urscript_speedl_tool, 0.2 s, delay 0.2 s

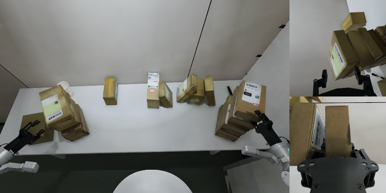R 471 707 291, -22 11 97, -2 -99 11, 43. L -510 688 246, 43 34 84, -15 94 -30, 60. Camera 1030, -4 87 50, 100 4 0

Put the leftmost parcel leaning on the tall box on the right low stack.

speedl(in_tool([0.004, 0.009, -0.005, 0.68, -0.01, 0.00]), a=5) # right
rq_move(17) # right
speedl(in_tool([0.000, 0.000, 0.000, 0.00, 0.00, 0.00]), a=5) # left
rq_move(37) # left
